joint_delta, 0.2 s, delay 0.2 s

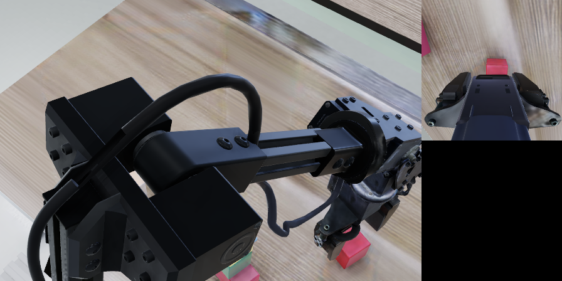R joints -14 12 23 2 54 -88, 295 -74 60, -1 1 -100, 95 -30 -1, 50. Camera -4 -127 603, 45 36 -82, 62 -79 0

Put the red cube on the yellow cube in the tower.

R496516501501484495501
